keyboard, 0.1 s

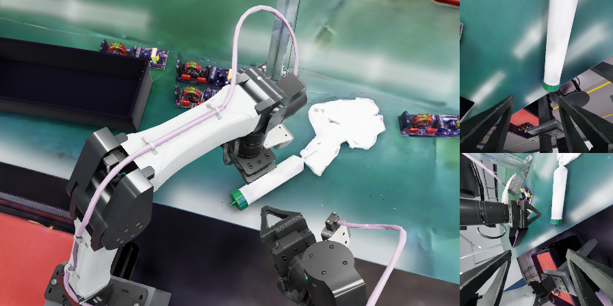R 75 591 105, -35 61 71, 34 79 -51, 79. L 25 683 257, -8 100 -5, 55 0 -84, 66. Camera 799, 0 92 38, 100 0 0

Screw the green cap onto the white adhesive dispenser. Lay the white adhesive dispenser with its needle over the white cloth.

L> a4 x1
